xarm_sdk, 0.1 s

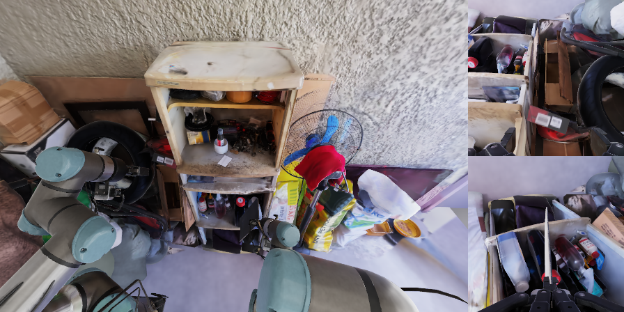R 387 -150 -193, 51 27 -82, 3 94 33, 1. L 399 330 156, 59 0 -81, 1 100 0, 87. Camera -41 -55 705, 70 3 -71, 4 -100 0
right.set_servo_cartesian([386.6, -150.2, -193.1, 158.1, 28.4, 167.6])
right.set_gripper_position(14)
left.set_servo_cartesian([399.3, 329.6, 155.5, -179.9, 36.3, 179.8])
left.set_gripper_position(845)

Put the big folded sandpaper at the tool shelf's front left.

right.set_servo_cartesian([385.6, -75.5, -105.6, 135.2, 22.3, 159.0])
right.set_gripper_position(1)
left.set_servo_cartesian([399.4, 329.6, 155.4, -179.8, 36.3, 179.8])
left.set_gripper_position(850)
